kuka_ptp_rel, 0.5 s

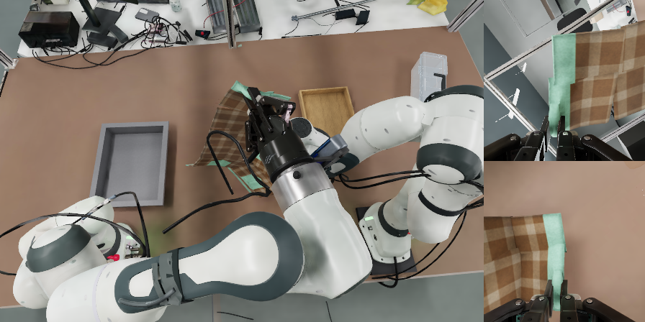R joints 69 7 -11 -148 -2 168 8, 272 -110 89, 13 15 -98, 78 -63 1, 12. L joints 28 -40 -97 -67 48 80 44, 134 -10 741, 95 30 -7, -21 47 -86, 12. Camera -183 30 1201, 38 -2 -92, -8 -100 -1

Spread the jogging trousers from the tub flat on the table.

R: PTP_REL {A1 -4.39, A2 -6.64, A3 -1.53, A4 0.91, A5 3.35, A6 -7.56, A7 -13.14}
R: GRIP(0.0)
L: PTP_REL {A1 -1.88, A2 1.70, A3 1.37, A4 -3.61, A5 0.32, A6 1.47, A7 -2.17}
L: GRIP(0.2)
